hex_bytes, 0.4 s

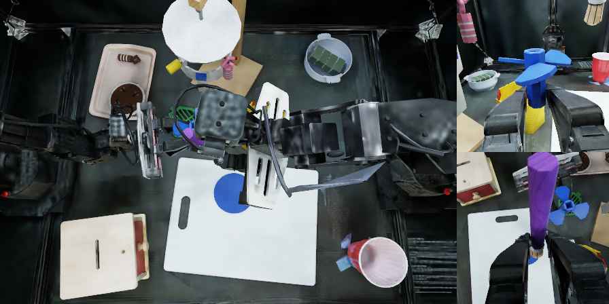R -5 410 99, -61 78 10, 16 -1 99, 15. L -55 534 171, 99 -10 13, 13 1 -99, 17. Camera 721, 1 97 24, 100 -1 0

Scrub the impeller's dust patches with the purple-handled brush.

6286F08CE80B5597E8FFF800800800800800800FFF
